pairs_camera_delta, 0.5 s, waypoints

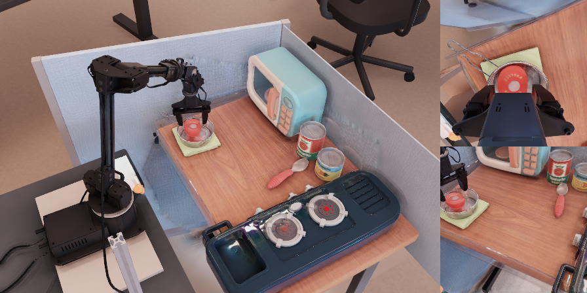R -73 -73 1153, 1 67 74, 99 -8 6, 51. Camera 869, -1 -67 -74

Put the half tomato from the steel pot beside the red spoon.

position x=+0 y=+11 z=+14 rotation rx=-0.2 ry=+0.1 rz=-0.5
